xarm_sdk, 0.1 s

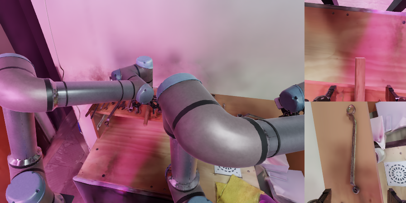R 443 -662 494, 53 0 -85, -83 21 -52, 88. L 496 -41 341, 0 0 -100, -5 100 0, 79. Camera -237 -186 1029, 76 12 -63, 15 -99 0
right.set_servo_cartesian([442.5, -661.5, 494.1, -148.5, 6.2, -100.4])
right.set_gripper_position(850)
left.set_servo_cartesian([496.2, -40.9, 341.1, -179.9, 0.2, -177.2])
left.set_gripper_position(762)

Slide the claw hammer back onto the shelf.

right.set_servo_cartesian([442.8, -661.5, 494.2, -148.5, 6.2, -100.4])
left.set_servo_cartesian([491.1, -40.8, 317.1, -179.9, -0.2, -177.3])
left.set_gripper_position(370)
